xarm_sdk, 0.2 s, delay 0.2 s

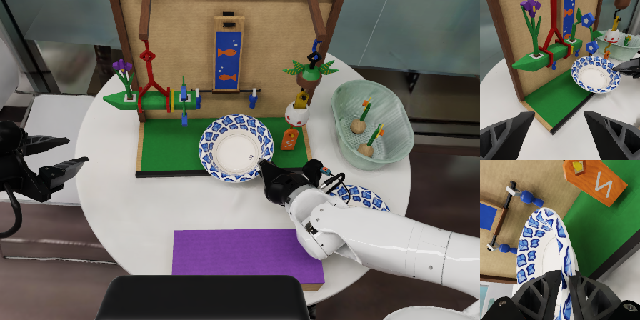R 471 -127 89, 85 28 -44, -25 -53 -81, 2. L 400 232 254, 64 -61 -47, -69 -72 0, 45. Camera 3 -3 847, 53 -8 -84, -6 -100 6
right.set_servo_cartesian([470.7, -127.5, 88.6, -118.7, -22.7, -60.0])
right.set_gripper_position(28)
left.set_servo_cartesian([400.3, 231.7, 254.1, 179.5, -62.0, -43.3])
left.set_gripper_position(550)

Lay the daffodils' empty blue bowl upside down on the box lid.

right.set_servo_cartesian([439.7, -127.8, 106.5, -116.9, -38.7, -54.7])
right.set_gripper_position(0)
left.set_servo_cartesian([400.3, 231.8, 253.8, 179.5, -62.1, -43.3])
left.set_gripper_position(552)
